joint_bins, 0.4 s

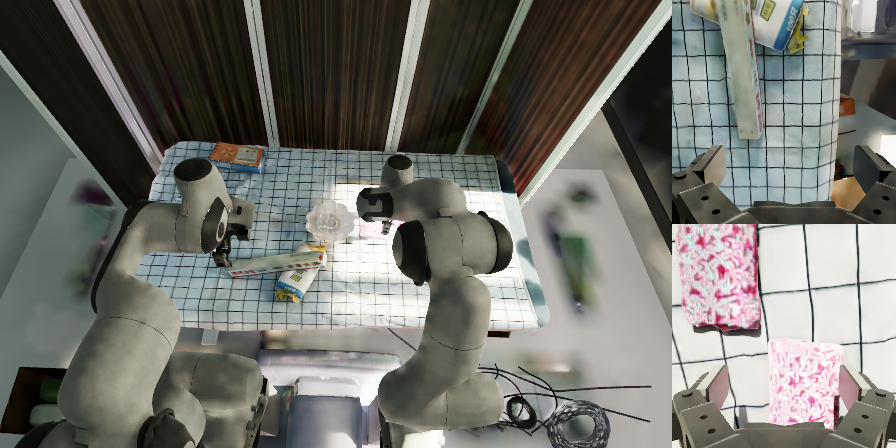R joints 3 30 4 -115 -4 145 59, 598 -175 43, -1 0 -100, -100 8 1, 74. L joints 1 -42 1 -154 1 112 44, 327 261 306, 0 0 -100, -100 -3 0, 85. Camera -116 -28 1201, 51 2 -86, 7 -100 2

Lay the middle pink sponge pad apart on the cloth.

136 131 129 122 126 137 139 224 128 128 128 128 128 128 128 255
